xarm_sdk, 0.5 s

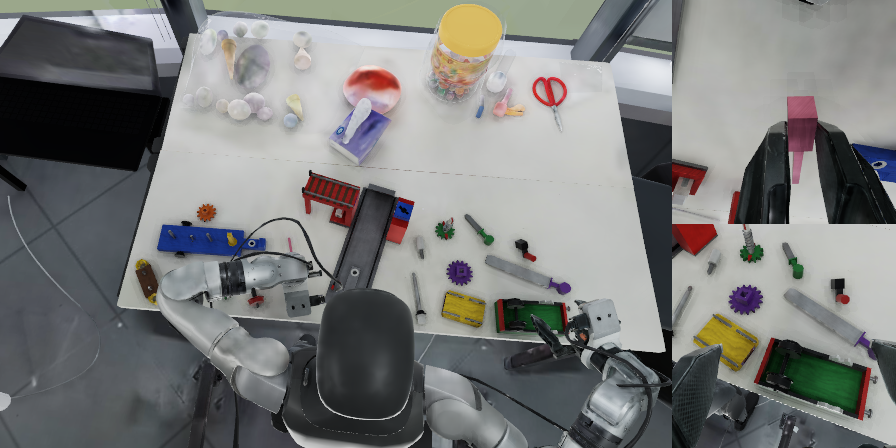R 166 -360 185, 73 31 -61, 38 -92 -1, 86. L 235 136 51, 26 7 -96, -25 97 0, 14. Camera -41 37 993, 39 2 -92, 9 -100 2
right.set_servo_cartesian([166.5, -360.4, 184.7, -179.0, -52.1, 21.6])
right.set_gripper_position(850)
left.set_servo_cartesian([234.9, 135.7, 51.0, -179.9, 15.3, -165.3])
left.set_gripper_position(137)

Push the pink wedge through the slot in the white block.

right.set_servo_cartesian([166.6, -360.1, 184.7, -179.0, -52.2, 21.6])
left.set_servo_cartesian([236.7, 135.7, 53.9, -180.0, 15.3, -164.8])
left.set_gripper_position(0)
